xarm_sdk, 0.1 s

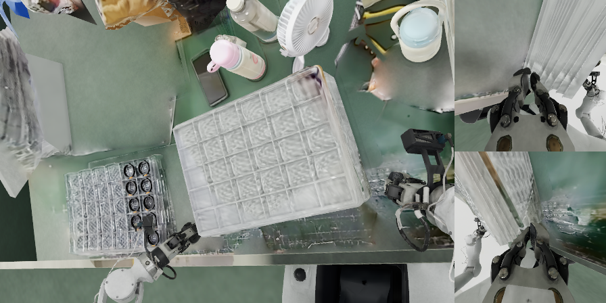R 372 -130 130, 16 64 -75, -7 -75 -66, 0. L 209 392 77, 54 -45 -71, 51 -50 70, 0. Camera 447 -201 945, -1 49 -87, 0 -87 -49
right.set_servo_cartesian([372.0, -130.1, 130.0, -138.7, -4.4, -9.1])
right.set_gripper_position(0)
left.set_servo_cartesian([209.2, 391.8, 77.2, 135.5, -2.2, 48.2])
left.set_gripper_position(0)

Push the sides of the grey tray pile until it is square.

right.set_servo_cartesian([406.8, -119.3, 129.5, -138.7, -7.4, -0.7])
right.set_gripper_position(2)
left.set_servo_cartesian([240.1, 397.8, 78.2, 135.9, -6.4, 39.7])
